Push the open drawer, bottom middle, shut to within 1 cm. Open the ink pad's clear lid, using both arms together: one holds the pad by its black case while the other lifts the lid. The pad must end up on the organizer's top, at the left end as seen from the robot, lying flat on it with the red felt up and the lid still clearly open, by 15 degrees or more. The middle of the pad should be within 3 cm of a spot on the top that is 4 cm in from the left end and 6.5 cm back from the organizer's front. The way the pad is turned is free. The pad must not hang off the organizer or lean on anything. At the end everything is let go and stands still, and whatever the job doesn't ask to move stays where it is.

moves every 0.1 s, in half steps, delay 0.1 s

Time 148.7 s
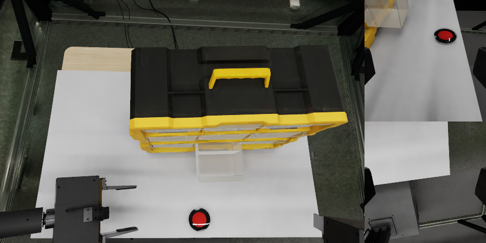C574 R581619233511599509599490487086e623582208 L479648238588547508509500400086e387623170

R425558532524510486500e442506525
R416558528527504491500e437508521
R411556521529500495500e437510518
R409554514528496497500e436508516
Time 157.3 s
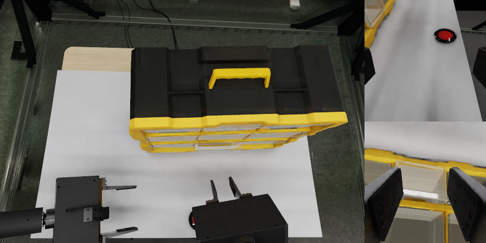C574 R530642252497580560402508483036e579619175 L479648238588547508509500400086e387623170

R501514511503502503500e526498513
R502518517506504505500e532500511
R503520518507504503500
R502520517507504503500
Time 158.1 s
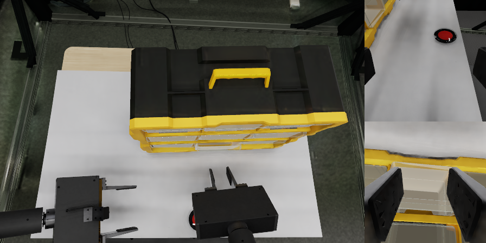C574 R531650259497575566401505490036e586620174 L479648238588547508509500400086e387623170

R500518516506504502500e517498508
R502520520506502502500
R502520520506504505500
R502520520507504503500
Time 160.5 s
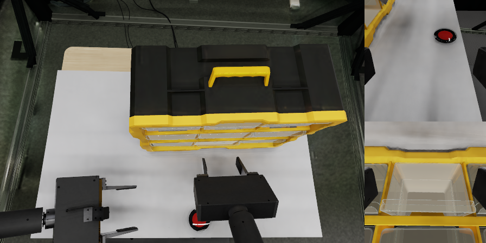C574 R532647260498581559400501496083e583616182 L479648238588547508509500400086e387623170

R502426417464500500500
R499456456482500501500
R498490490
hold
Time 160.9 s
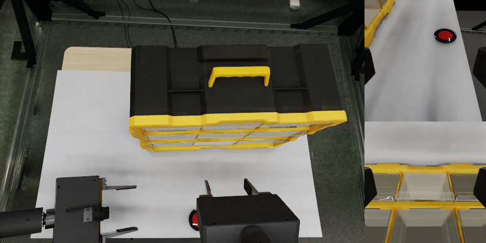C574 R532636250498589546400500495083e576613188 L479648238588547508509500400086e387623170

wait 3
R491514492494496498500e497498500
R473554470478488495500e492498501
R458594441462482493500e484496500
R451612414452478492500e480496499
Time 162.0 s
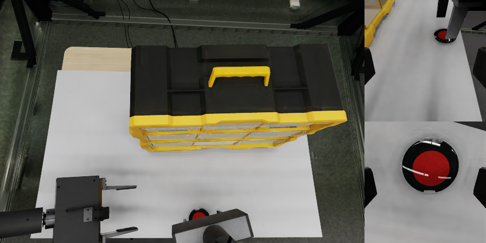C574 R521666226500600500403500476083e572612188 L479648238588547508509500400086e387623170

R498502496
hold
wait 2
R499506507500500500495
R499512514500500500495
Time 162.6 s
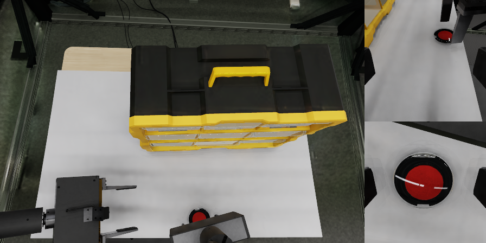C574 R520667226500600500403500476081e572611189 L479648238588547508509500400086e387623170

R498516512500500500494
R499516507500500500494e518490522
R499512504500500500494e521488525
R500510500500498500495
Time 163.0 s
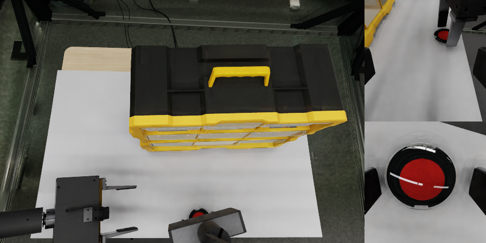C574 R520670227500600499403500475073e573610191 L479648238588547508509500400086e387623170

R500506500
hold
R500500500500500500495e507492513
R500500500500500500495e507492513
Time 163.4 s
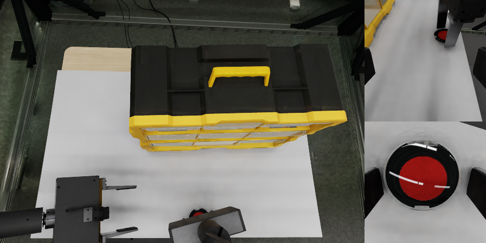C574 R520671227500600500403500475070e574610192 L479648238588547508509500400086e387623170

R500500503500500500494
R500500500500500500494
R500500500500500500494
R500502500500500500494
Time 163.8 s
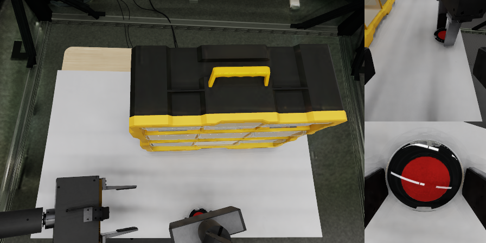C574 R520671228500600500403500475062e575609193 L479648238588547508509500400086e387623170

R498500499500500500494
R500500500500500500494
R500500500500500500495
R500500500500500500495
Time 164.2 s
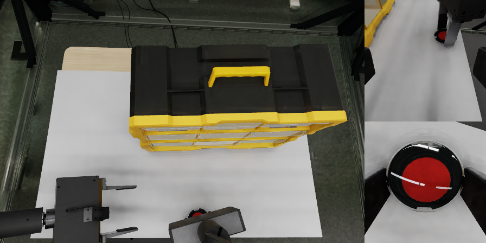C574 R520671227500600500403500475059e576609194 L479648238588547508509500400086e387623170

R500500500500472500507
R500500500500444500500
R500500500500432500500
R502500501500424500500
R502500501500420500500e521474535
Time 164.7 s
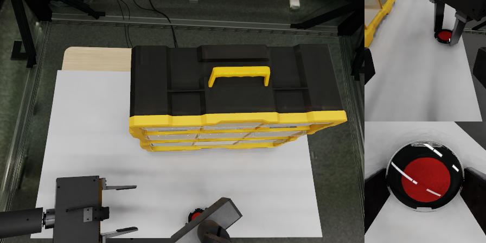C574 R520671227500600499423500436059e578607197 L479648238588547508509500400086e387623170

R502500501500418500500e521472535
R502498501500420500500
R502500501501424498500
R500500500500430500500
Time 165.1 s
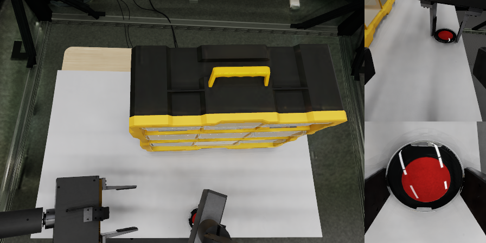C574 R520671227500600499476499403059e581602203 L479648238588547508509500400086e387623170

R500500500500436500500
R502500501500466500517
R500500500500494500517
R500500500500500500505
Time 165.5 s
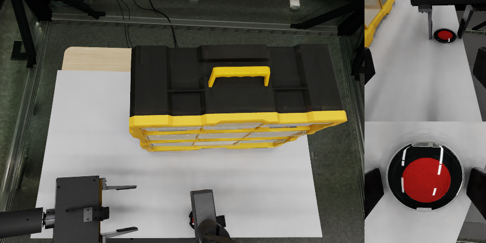C574 R520671228500600499512499401076e583599206 L479648238588547508509500400086e387623170

hold
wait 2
R500486500500500500506
R500472500500500500506
R532460502499502507500
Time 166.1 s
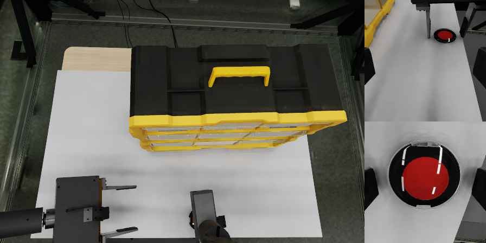C574 R520669227501600499512499401081e585599206 L479648238588547508509500400086e387623170

R565450506499502517500
R579448510499504517500
R578450509497504516500
R543472507500502510500
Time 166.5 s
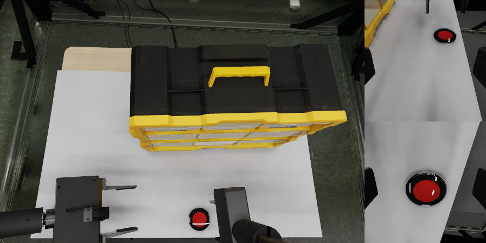C574 R534657229487599499510500401082e600599205 L479648238588547508509500400086e387623170

R512494502
hold
hold
hold
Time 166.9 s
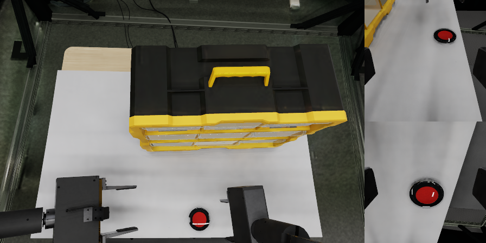C574 R536656230487599499510500400082e605599204 L479648238588547508509500400086e388623171

L511508499499500502500e505500504
L545528495493500505500e523500513
L583550489488498511500e544498525
L612560482489498517500e558496533
L625558475495502519500e568492537
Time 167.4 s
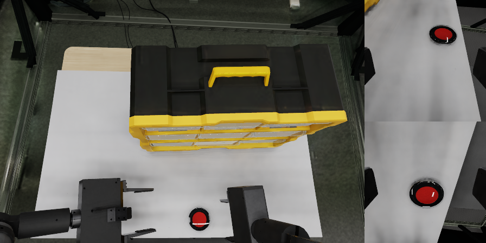C574 R536656230487599499510500400082e605599204 L496658235584555504510493401086e395622174

L623550471503504518500e571486536
L612530472509504515500e563484530
L587518478511504512500e550484524
L553506489511504506500e532490515
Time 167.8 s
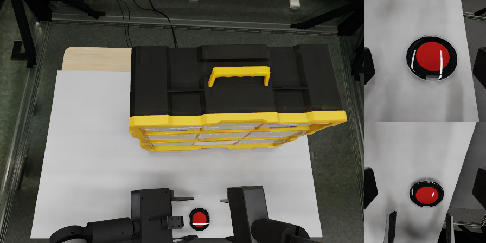C574 R536656230487599499510500400082e605599204 L520666229577564505508498400086e407620180

L520500498e512496504
hold
hold
hold
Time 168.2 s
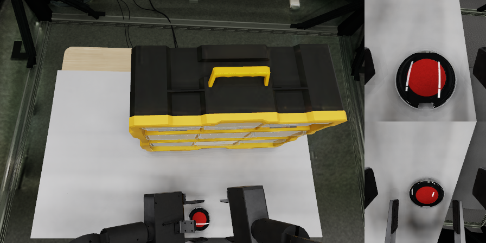C574 R536656230487599499510500400082e605599204 L522666228577564506507500400086e410619182

hold
R500502500498500499460 L501502498500498500487
R500500500500500500460 L501504498500498500487
R500500500500500500460 L501504498
R502502501500500500461 L503504500
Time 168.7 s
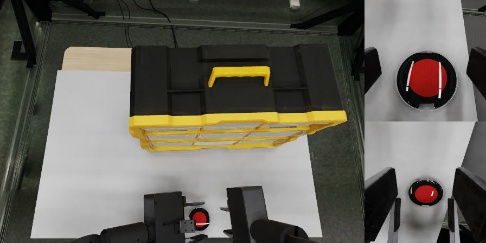C574 R536656229486599499510500400037e605599204 L522666229576564506508501400074e410619181

R500500500500500500479 L503506500500498500500
R500500500500500500495 L501506498
L501504498500496500500
L501504498
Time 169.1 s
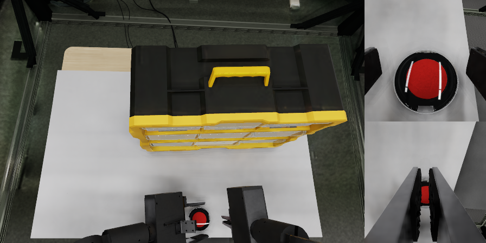C574 R536656229486599499510500400004e605599204 L522667228576564508509501400074e410619181

L501506498
L500506500
L500504500
L501504498
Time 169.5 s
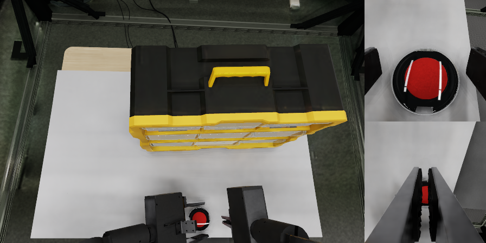C574 R536656229486599499510500400004e605599204 L523668228576564508510501400074e411619180

L501504498
L500504500
L500504500
L500504500
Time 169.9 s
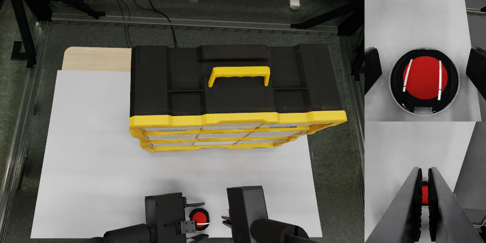C574 R536656229486599499510500400004e605599204 L523669228576564508510501400074e411620180

L500504500
L500504500
L500506500
L500504500
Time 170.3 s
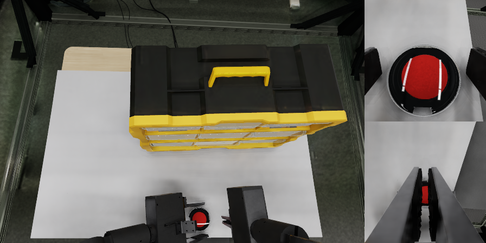C574 R536656229486599499510500400004e605599204 L523670228576564508510501400074e411620180

L500504500
L500506500
L500500500
L500500500
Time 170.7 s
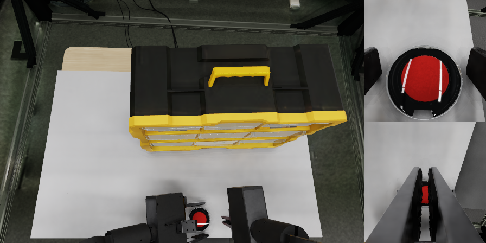C574 R536656229486599499510500400004e605599204 L523670228577564508510500400074e411619180

hold
L500500500
L498498499
hold
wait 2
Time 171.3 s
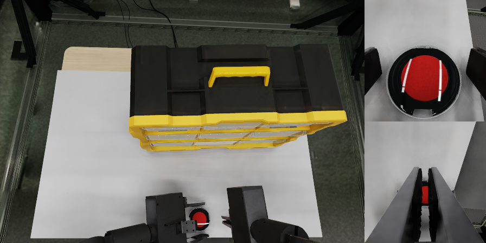C574 R536656229486599499510500400004e605599204 L523670228577564508510501400074e411620179

L500500500
L500498500500498500500
L500498500500498500495
L500500500500500500495
L500498500500500500495
L500498500500498500495
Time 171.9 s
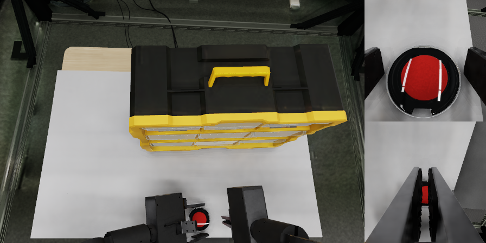C574 R536656229486599499510500400004e605599204 L523670228577564508510501401068e411620179

L500500500500498500495
L499500502500500500495
L500500500500500500495
L500500500500500500495
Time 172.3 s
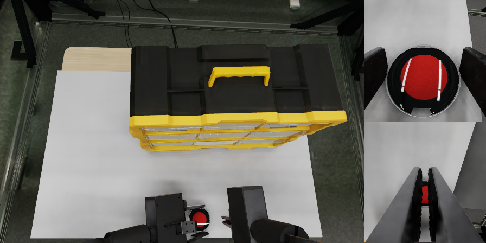C574 R536656229486599499510500400004e605599204 L523670228576564509511501401060e411620179

L500500500500500500495
L500500500500500500495
L500500500500500500495
L500500500500500500508
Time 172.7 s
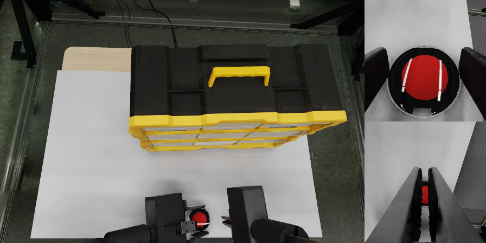C574 R536656229486599499510500400004e605599204 L523670228576564509511501401059e411620179

hold
hold
hold
R491530498e495510493
R475584493e483526479
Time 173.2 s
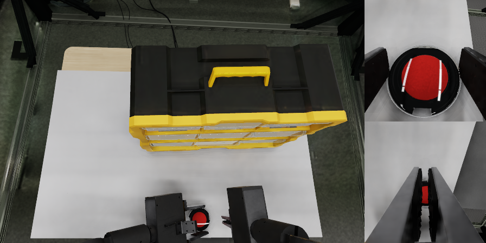C574 R536657230486599499510500400004e605599203 L523670228576564509511501401059e411620179

R475592490e480528477
R488544493e490514487
R495508496
hold
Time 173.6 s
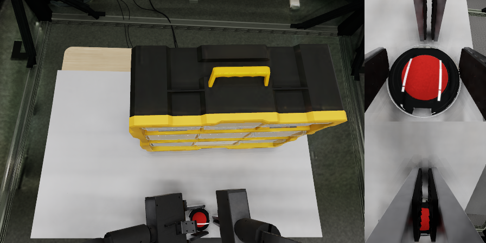C574 R532671228487599498510500400004e602603200 L523670228576564509511501401059e411620179

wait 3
R497500500
R496502499
R496502499
R496502499
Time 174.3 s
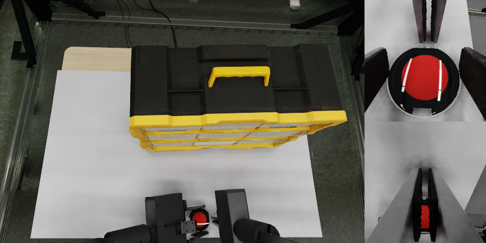C574 R532671228487599499510500400004e602603200 L523670228576564509511501401059e411620179

R494500501
R494500501
R496500499
R497500500
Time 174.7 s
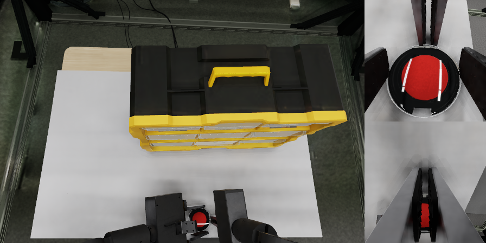C574 R531671228487599499510500400004e601603200 L523670228576564509511501401059e411620179

R500500500
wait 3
R497494500
R496488499
R496484499
R493480499
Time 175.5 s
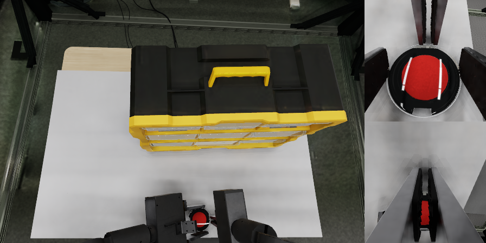C574 R531669228487599499510500400004e601603201 L523670228576564509511501401059e411620179

R493480499
R493480499
R488478498
R488478498
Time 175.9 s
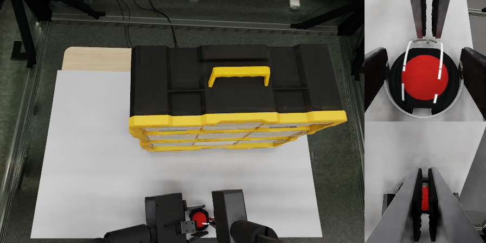C574 R528665227487599499510500400004e599602202 L523670228576564509511501401059e411620179

R487480500
R486482499
R484482497
R483484499
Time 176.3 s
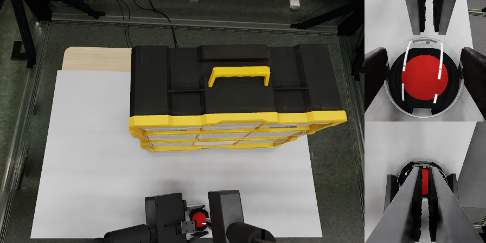C574 R525660227487599499510500400004e597600204 L523670228576564509511501401059e411620179

R500482500
R519480502
R539466506
R553454504
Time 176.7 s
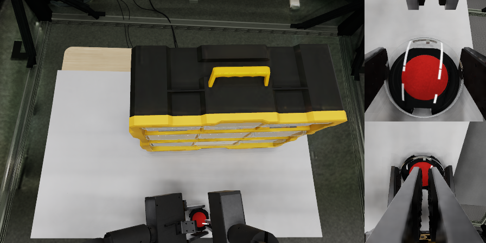C574 R527656227486599499510500401004e598599205 L523670228576564509511501401059e411620179

R571446498498502499540
R586440492498502499540
R591438489500500500540
R588438489502500501540
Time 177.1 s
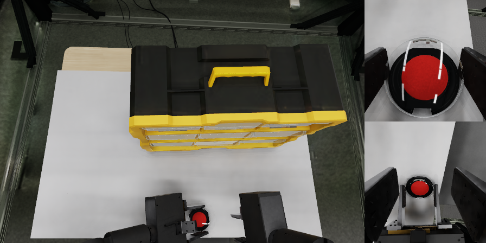C574 R545642226486599498510499400061e609596205 L523670228576564509511501401059e411620179

R552466496500500500522
R513494500
hold
hold
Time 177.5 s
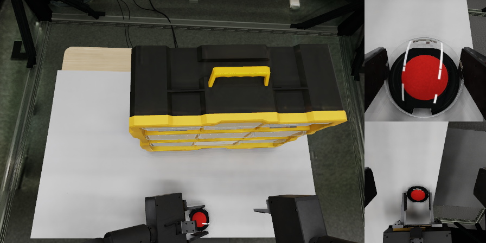C574 R552638225486599498509499400083e616594204 L523670228576564509511501401059e411620179

hold
R494510501500500500460
R489520501500500500460
R488524503500500500460
R488524503500500500460
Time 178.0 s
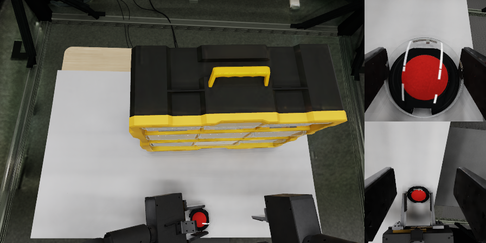C574 R550641226486599499509500400030e615595203 L523670228576564509511501401059e411620179

R486524502500500500477
R486524502500500500494e483518492
R486524502e482518491
R487518500
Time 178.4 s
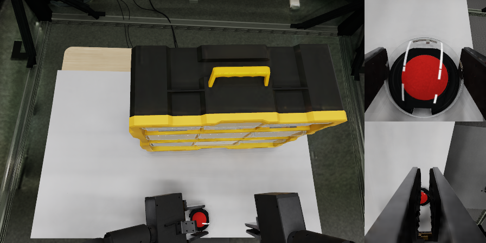C574 R547645226486599499509500400005e613597202 L523670228576564509511501401059e411620179

R489518501
R489522501
R486524502
R486524502
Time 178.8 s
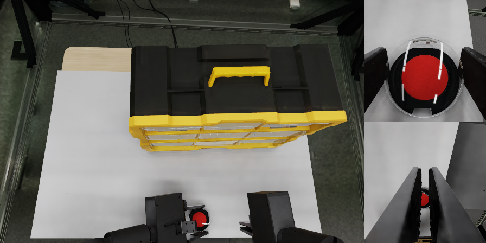C574 R544650227486599499509500400005e611600201 L523670228576564509511501401059e411620179

R486524502
R486524502
R486522502
R489518501
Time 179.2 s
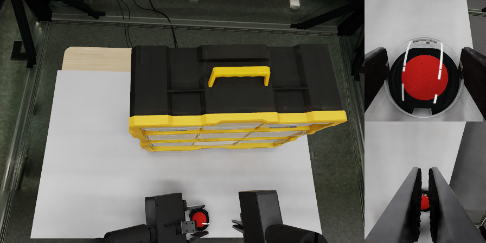C574 R541656227486599499509500400005e609601200 L523670228576564509511501401059e411620179

R489518501
R489520501
R489520501
R489518501
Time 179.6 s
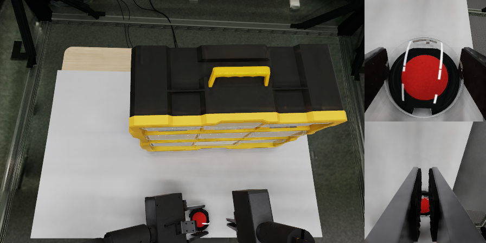C574 R539660228486599499509500400005e607602200 L523670228576564509511501401059e411620179

R490516502
R492514501
R492512501
R492512501
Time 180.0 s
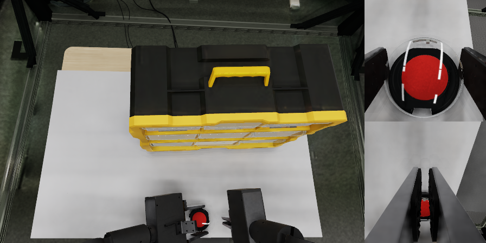C574 R537662228486599499509500400005e605603200 L523670228576564509511501401059e411620179

R494512501
R494510501
R494508501
R496508499
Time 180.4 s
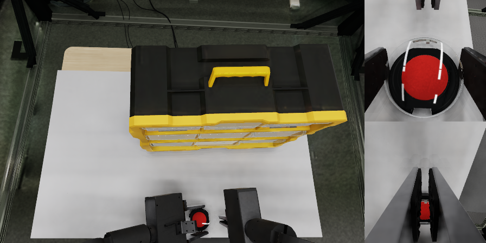C574 R535665228486599498509500400005e604603199 L523670228576564509511501401059e411620179

R496506499
R497506500
R499504502
R497502500
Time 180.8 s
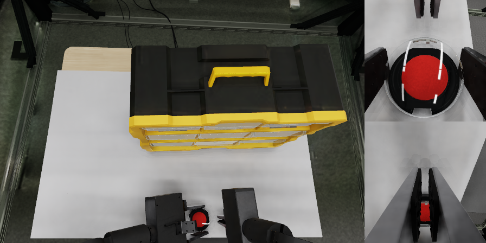C574 R535666228486599498509500400005e604604199 L523670228576564509511501401059e411620179

R496502499
R496502499
R496504499
R494504501
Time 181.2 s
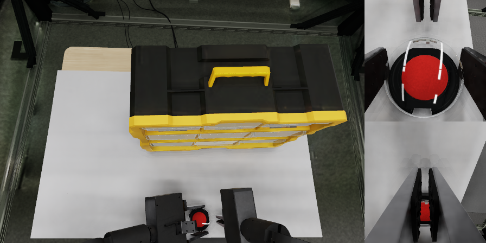C574 R534667228486599499509500400005e603604199 L523670228576564509511501401059e411620179

R496502499
R496502499
R496502499
R496502499
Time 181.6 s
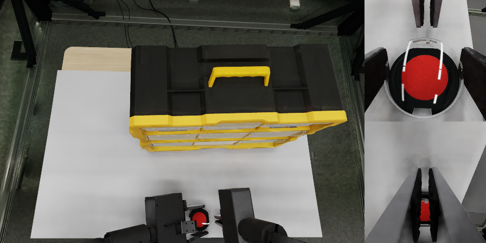C574 R533667228486599498510500400005e602604199 L523670228576564509511501401059e411620179

R497502500
R497502500
R496502499
R497502500
